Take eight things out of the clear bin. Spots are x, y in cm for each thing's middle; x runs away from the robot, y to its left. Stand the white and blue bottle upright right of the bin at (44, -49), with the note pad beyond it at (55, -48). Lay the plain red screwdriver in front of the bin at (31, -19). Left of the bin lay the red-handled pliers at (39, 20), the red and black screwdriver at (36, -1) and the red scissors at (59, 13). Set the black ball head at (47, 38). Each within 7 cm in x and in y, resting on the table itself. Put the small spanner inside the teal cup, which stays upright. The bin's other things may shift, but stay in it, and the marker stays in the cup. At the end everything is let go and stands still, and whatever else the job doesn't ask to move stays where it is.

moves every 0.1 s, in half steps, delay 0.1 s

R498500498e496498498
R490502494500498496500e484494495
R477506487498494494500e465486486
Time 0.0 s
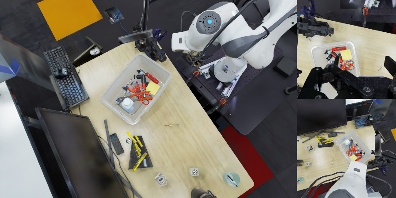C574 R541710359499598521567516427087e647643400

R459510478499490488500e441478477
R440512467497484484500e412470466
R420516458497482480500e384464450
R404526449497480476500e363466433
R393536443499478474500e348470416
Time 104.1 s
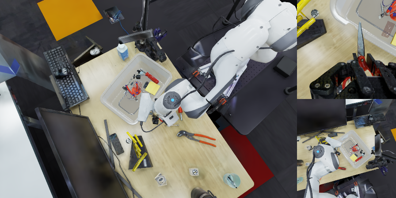C574 R506768303483598504514498599024e601643357

R548542424500492496490
R546550424502492496490
R544556422500494496490
R542558420500494496490
R540560420
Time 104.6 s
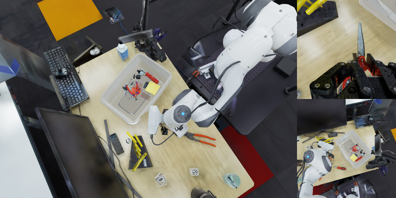C574 R517773291484599504507497600024e602644353

R538562420500496498490
R536564418500496498490
R536566418500494498490
R536568418
R536570418500496498490
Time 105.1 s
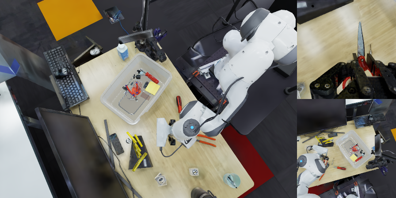C574 R526782279484599503502497600024e602648345

R538570420500496496490
R540572420500496496490
R540572420500496496490
R540574420500496498490
R542576422500496498490
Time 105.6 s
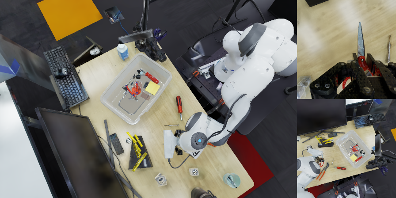C574 R535791267484599503497496600024e602653336

R542578426500496496490
R529564443
R522566463
R515564479500500496490
R515560487
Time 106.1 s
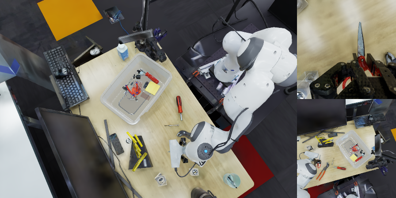C574 R543801258485599503493495600024e603659327

R510558493
R506554494
R504550496
R504548496
R504540496
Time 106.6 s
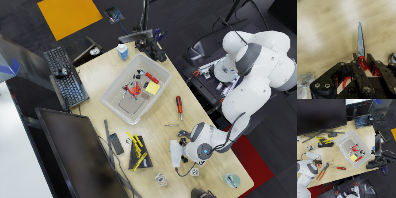C574 R544806259484599504492495600024e602662325

R504538494
R504538494
R504540492
R504542492
R502538492
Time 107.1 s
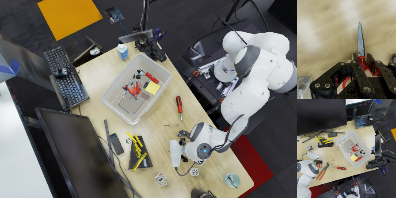C574 R544809259484599504492495600024e602663323

R502532492
R502528490
R502524490
R502524490498502496521
R502524490498502496521
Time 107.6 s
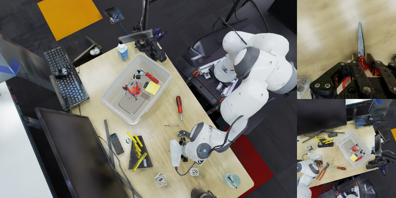C574 R544811259484599504492495600024e602664323

R500522492498500496521
R496518494498500496515
R494510496
R494504498
hold
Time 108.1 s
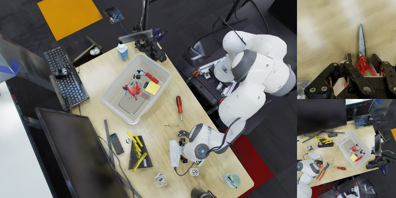C574 R544814258486599503494496600045e600666321

hold
R504498502
R504498502
R502498504
R502498504
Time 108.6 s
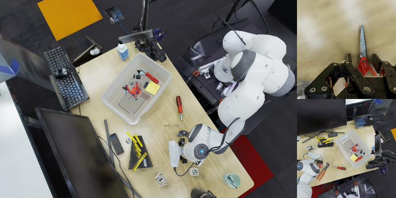C574 R544814258487599503493496600045e600666322

R502498504
R502498504
R502498504
R502498504
R502498504
R502498504
R502498504
R502498504
R502498504
R502498502
R502496502
R502496502
R502496502
R502488502
R504478502
R504446500
R504416498
R492394510502502502500
R479382523504504504500
R466398546506506504500
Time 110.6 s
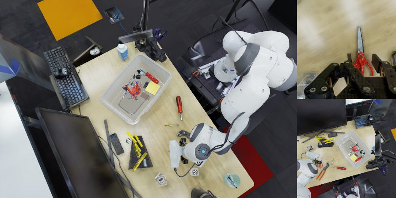C574 R543801258488599503495496600045e602660327

R459420562506508504500
R454442574508510504500
R454454578510512504500
R452458580510512504500
R452456578510514504500
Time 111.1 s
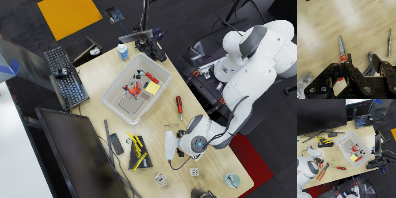C574 R537790269488599507502493600045e603652336

R450454578508514504500
R450454580508516504500
R448454580508516506505
R448454580510518506505
R448454580510518506505
